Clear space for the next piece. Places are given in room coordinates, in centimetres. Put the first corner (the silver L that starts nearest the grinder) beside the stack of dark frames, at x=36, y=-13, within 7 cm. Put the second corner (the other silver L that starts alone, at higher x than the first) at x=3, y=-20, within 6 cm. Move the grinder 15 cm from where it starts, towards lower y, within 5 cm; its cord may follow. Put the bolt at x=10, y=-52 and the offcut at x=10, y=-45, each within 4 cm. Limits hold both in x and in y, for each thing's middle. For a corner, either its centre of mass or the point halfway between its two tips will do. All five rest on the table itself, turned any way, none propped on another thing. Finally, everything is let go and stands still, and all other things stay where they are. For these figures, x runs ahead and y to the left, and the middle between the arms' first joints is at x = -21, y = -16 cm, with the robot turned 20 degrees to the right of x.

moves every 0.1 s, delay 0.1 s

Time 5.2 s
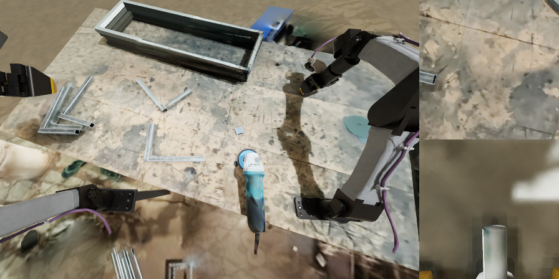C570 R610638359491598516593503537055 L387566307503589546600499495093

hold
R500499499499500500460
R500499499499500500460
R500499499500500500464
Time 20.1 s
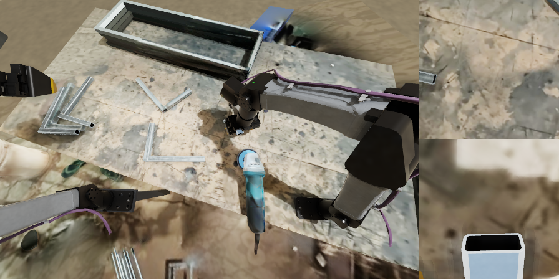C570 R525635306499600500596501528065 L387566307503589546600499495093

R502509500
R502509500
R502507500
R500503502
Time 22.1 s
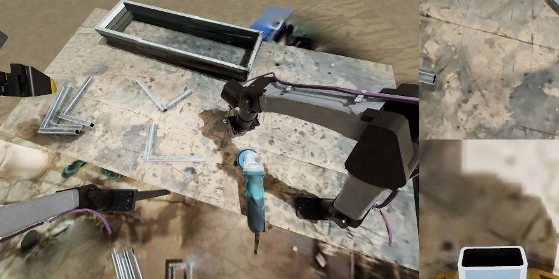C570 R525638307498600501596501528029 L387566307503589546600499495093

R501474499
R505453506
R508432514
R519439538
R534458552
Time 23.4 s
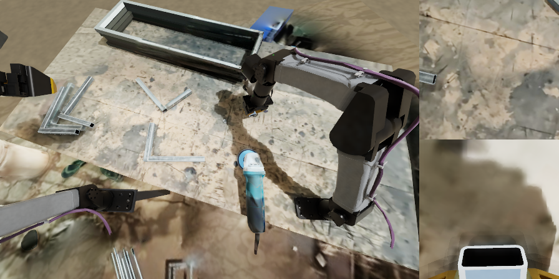C570 R540637328500600499597500525029 L387566307503589546600499495093

R492500502502497502490
R492500501502497502490
R492500501502497502490
R492500500501497502490
R493500500501497501490
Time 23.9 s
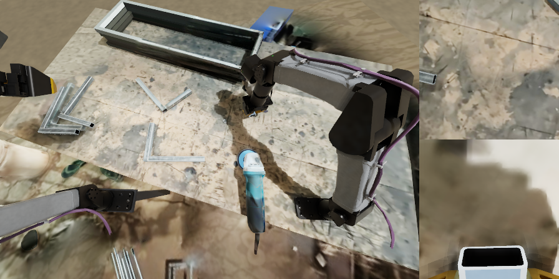C570 R540637328500600499597500525029 L387566307503589546600499495093

R493500500
R493500500
R493500500
R493500500
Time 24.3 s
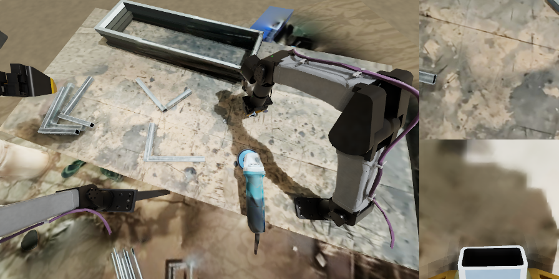C570 R540637328501600500596499527029 L387566307503589546600499495093

R493500500
R494500500
R494500500
R494500500
R494500500
R495500500
R495500500
R495500500
R495500500
R495500500
R495500500
R495500500
R495500500
R496500500
R496500500
R496500500
R496500500
R496500500
R496500500
R496500500
R497500500
R497500500
R497500500
R497500500
R498500500
R502500499
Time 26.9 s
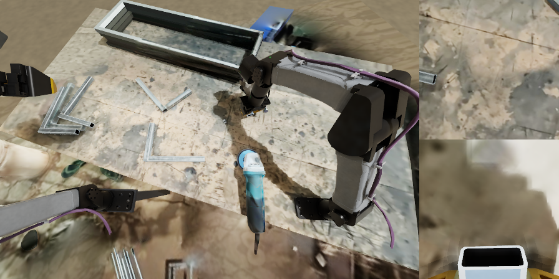C570 R537637329499600502596501528029 L387566307503589546600499495093

R505500499
R505500499
R504500499499501499523
R504500499499501499523
R503500499499501499521
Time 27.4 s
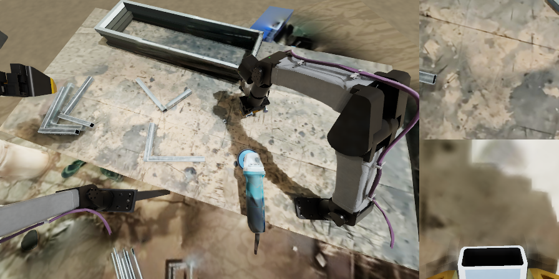C570 R537637329498600502596501529050 L387566307503589546600499495093

R503500499
R503500499
R503499499
R503487499
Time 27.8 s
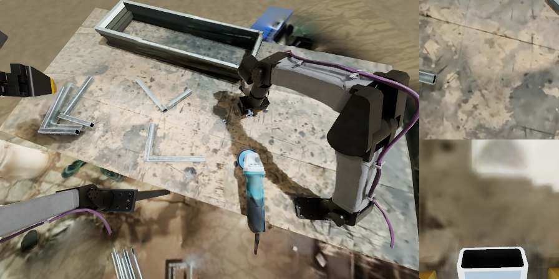C570 R537638329498600501596501529051 L387566307503589546600499495093

R503475499
R502452500
R500432502
R501420496502503501506
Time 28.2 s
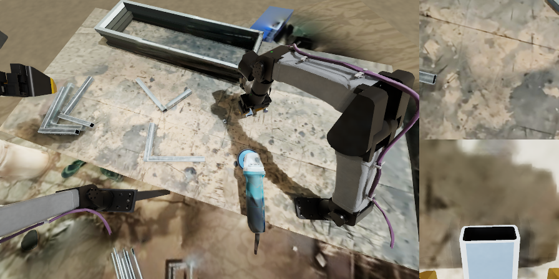C570 R537628330498600501596501529051 L387566307503589546600499495093

R504418486501506500506
R505438456499509498509
R503452432500510498506
R501465415502511499511
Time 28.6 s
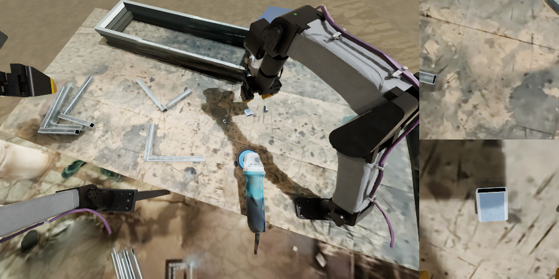C570 R538612322499600500597501523062 L387566307503589546600499495093

R494466417508512501508
R491470429513514504510
R490479437514515505506
R491486438514516505509
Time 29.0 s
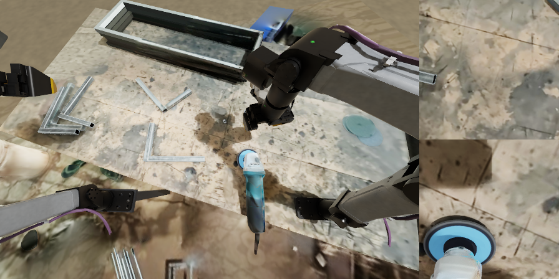C570 R537606292502600500599498517074 L387566307503589546600499495093

R491488437513516504506
R491489436513516505509
R492490436513517506506
R494497440512517506508
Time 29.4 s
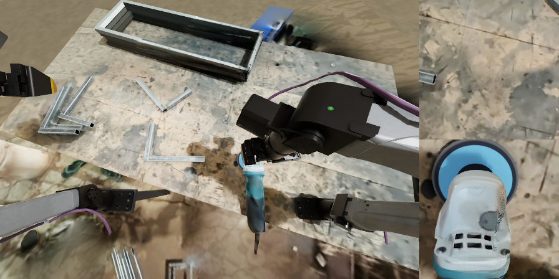C570 R534605266503600505599496510085 L387566307503589546600499495093

R495503444511518506506
R495507461510517506505
R495508475509515506500
R495501493508512507500
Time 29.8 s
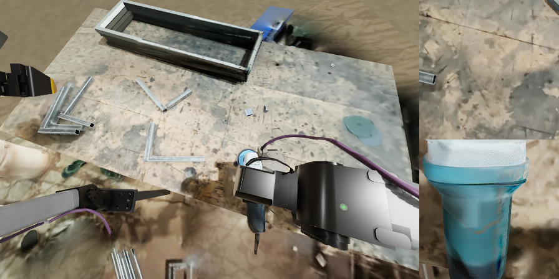C570 R534609249505599509600494503091 L387566307503589546600499495093

R496496503508509508500
R496492507507506507500
R497492506506504507500
R498491505506502506500
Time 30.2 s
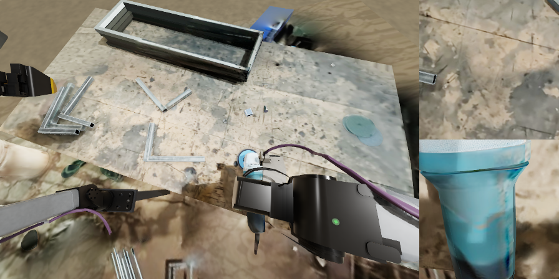C570 R533611247505599511600495495091 L387566307503589546600499495093

R498491505506502506500
R498492504505501505500
R499496503503501503500
hold
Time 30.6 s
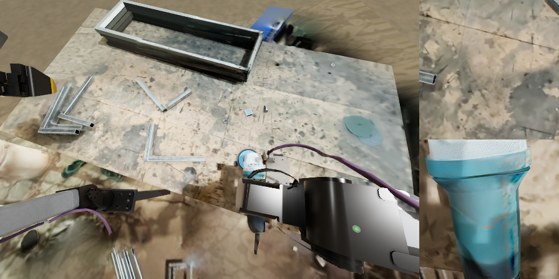C570 R533608248500599515600501493091 L387566307503589546600499495093

hold
hold
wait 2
R495511500500498502500
R491521501501497504500
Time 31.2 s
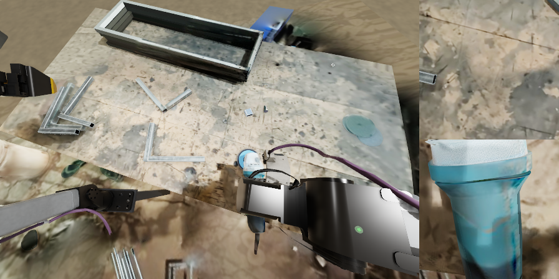C570 R533609249500599516600501492091 L387566307503589546600499495093

R491537501501494504500
R490545501501493504500
R491542502500492503500
R491535502500493502500
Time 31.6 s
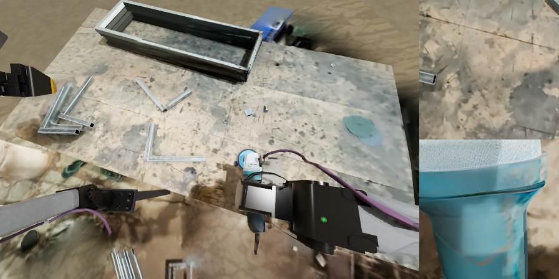C570 R534622248499599516600502495091 L387566307503589546600499495093

R492528503500494500500
R496525503499495498500
R497517502499496498500
R498510501499497499500
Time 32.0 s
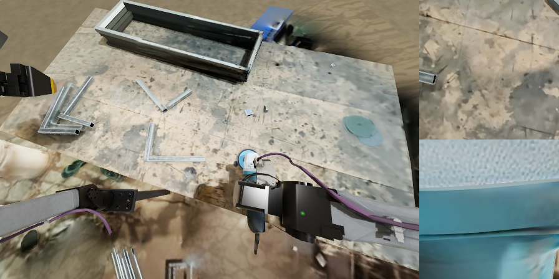C570 R533628248498599516600502498091 L387566307503589546600499495093

R498506501
R500506501499498498500
R500505500499498498500
R501505500499498498500
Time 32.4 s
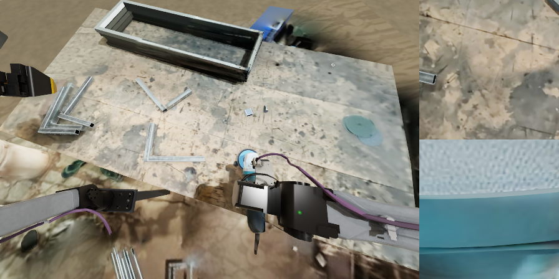C570 R532629248497599517600503499091 L387566307503589546600499495093

R501505500499498498500
R501504500
R501503500
hold
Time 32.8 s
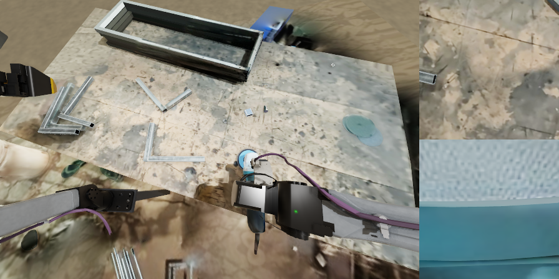C570 R532630249498599516600501501092 L387566307503589546600499495093

hold
hold
R500500499500500500460
R500500499500500500460
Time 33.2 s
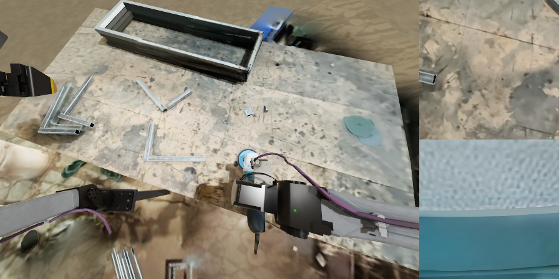C570 R532630249499599516600501501082 L387566307503589546600499495093

R500500499500500500460
R500500499500500500460
R500500499500500500460
R500500499500500500460
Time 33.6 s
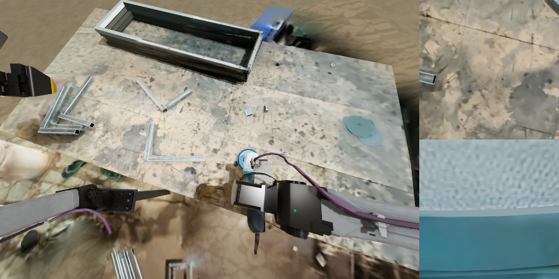C570 R532630249499599516600501501058 L387566307503589546600499495093

R495490501
R490480502
R486462503500504500490
R483445504500507501490
R499438511501514504490
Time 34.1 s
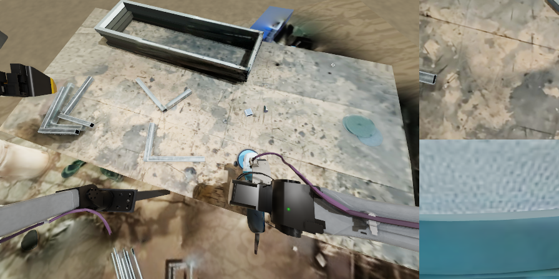C570 R532629248505599514600495500058 L387566307503589546600499495093

R516436518503520507490
R538445525504526506490
R554450527505529504490
R562458524505529504490
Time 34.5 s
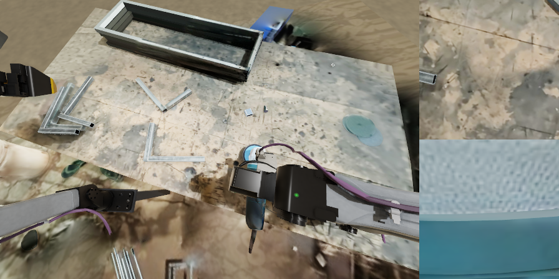C570 R537621255505599512598498479058 L387566307503589546600499495093

R564467521505527502490
R560475522505527503490
R553480525506528504490
R538492523508525506490
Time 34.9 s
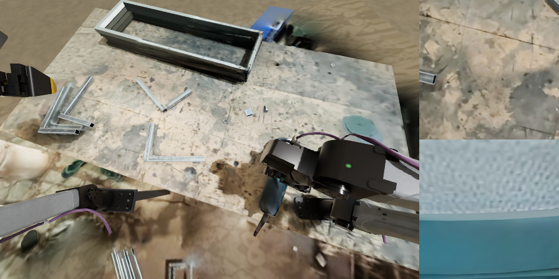C570 R557620262510599509587496450058 L387566307503589546600499495093

R524504518509521506490
R511507509509513505490
R502505506508509506490
R497498507510506507490
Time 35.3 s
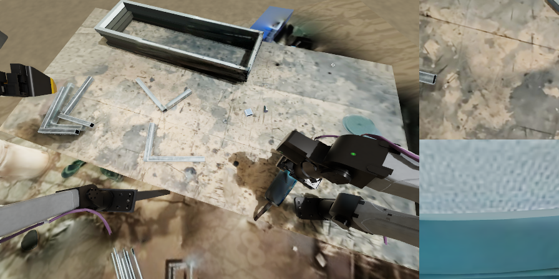C570 R566628263514599506578492437058 L387566307503589546600499495093

R495497507510504508490
R498497505509503506490
R502502502508503504490
R502501503506503502490
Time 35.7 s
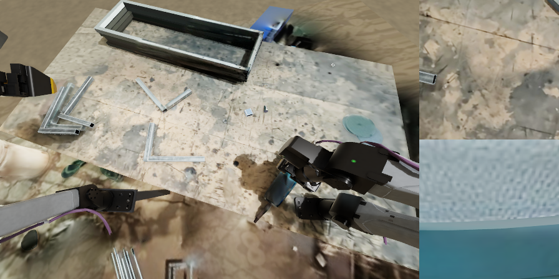C570 R567630262510599508577498436058 L387566307503589546600499495093

R501501503505503501490
R501501504504503500490
R501501504504503500490
R501501504504503500490
R501501504504503500490
R501501503504503500490
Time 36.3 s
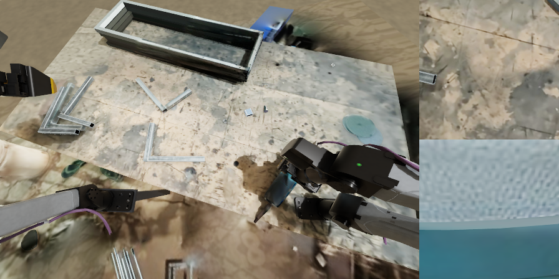C570 R567630261509599510577499436058 L387566307503589546600499495093

R501501503503503500490
R502501503503503500490
R502501503503503500490
R502501503503503500490
R501501503503503499490
R501501503503503499490
R502501503503503499535 L508508506498497499500
R502501503502503499535 L516515513496493499500
R502500502502502500529 L529530525491486498494
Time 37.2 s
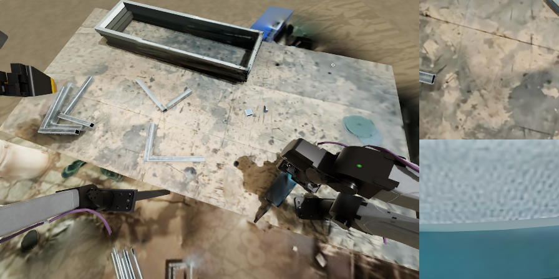C570 R567631262509599512575501434091 L389567308504589546600498495093

R500497502 L536543535488479497494
R499486501 L539553542485473497492
R499476500 L539554544486469497494
R499460500 L540552545487467498492
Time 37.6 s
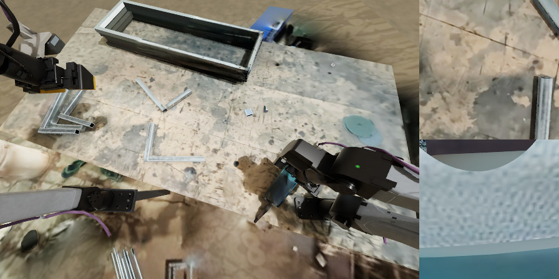C570 R567630262510599513575501433092 L405582319503596529599494511083

R500448499 L541546546489466498495
R503444497 L541544546490465498492
R508445493497499497500 L540548542489465498494
R511443491499499497500 L535553535488468498493
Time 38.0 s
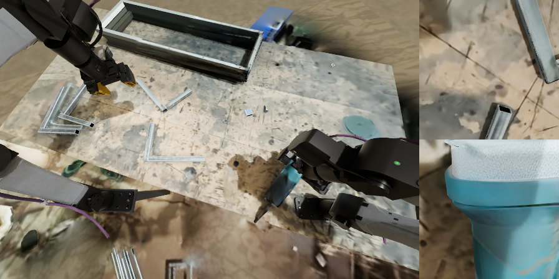C570 R564615265506599516574507433092 L420599335500599515592494539073

R512439491502499498500 L532557528487471499500
R524443501506499500500 L524547517488476498500
R535449511508499502500 L519537509490481498500
R539465514507499501500 L511519500492487498500
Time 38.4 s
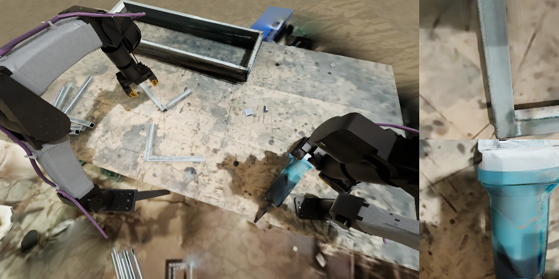C570 R566600267503598522572513432092 L429614344499600506581497558070

R533475513505495499500 L506508496494492499500
R518485505502491498500 L503503493495496500500
R507489501501491499500 L502504491495498501500
R502490498501491500500 L501505490494499501500
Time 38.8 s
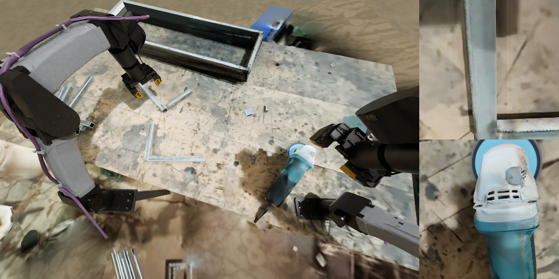C570 R576595272504596527570517431092 L430617346500600505576497565070

R501490497501493501500 L501505492495499501500
R500490497501495501500 L500505494496500501500
R500490497501496501500 L500504496
R500492497501497501500 L500501498
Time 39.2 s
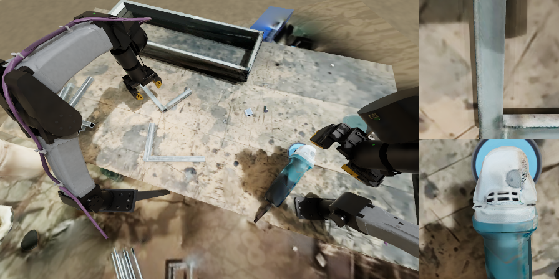C570 R576594272503596528573517434092 L431618344499600501576500565070

R500495497
R500498498
hold
hold
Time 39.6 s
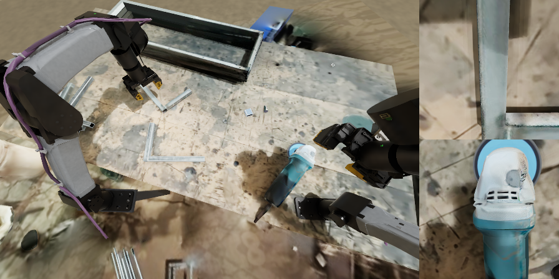C570 R576592271503596529574517435092 L431618344499600500576500565070

hold
hold
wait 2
L500514506502500499500
L499527512503500499500
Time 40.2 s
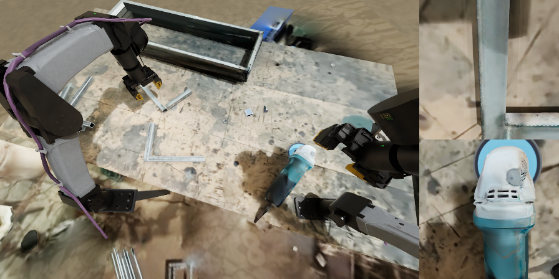C570 R576592271502596529574517435092 L431618344499600501576500565070

L498541513
L496549511
L496544506500500500500
L495535504500500500500
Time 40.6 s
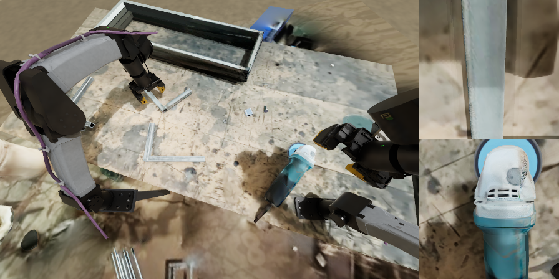C570 R576592271502596528574517435092 L431630345499600499576501565070

L495520505
L495511504
L495507503
L494507502
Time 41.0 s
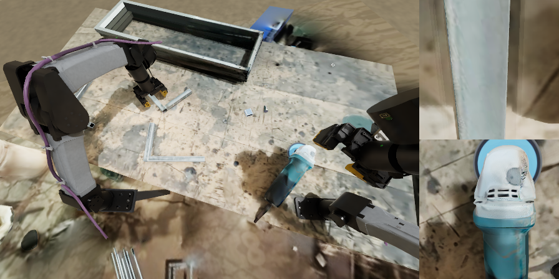C570 R576592271502596528574517435092 L431633346499600500576501565070

L494507501
L494507500
L495505500
L497502501
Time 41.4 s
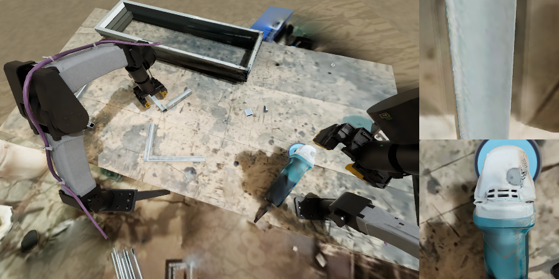C570 R576592271502596528574517435092 L430635346499600500575501566070

hold
hold
hold
hold
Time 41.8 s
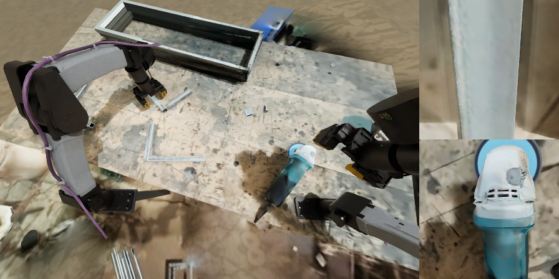C570 R576592271502596528574517435092 L430635346499600501576500565070

hold
L500499499500500500460
L500499499500500500460
L500499499500500500460
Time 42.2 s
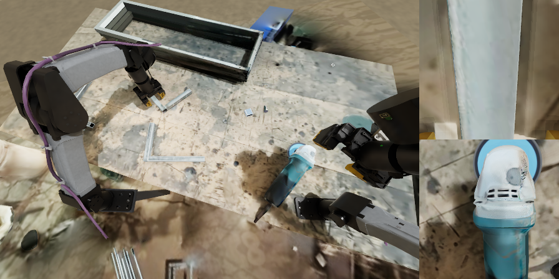C570 R576592271502596528574517435092 L430635346499600500576500565040

L500498500500500500469
L500498500500500500479
L500498500500500500482
L500498500500500500482
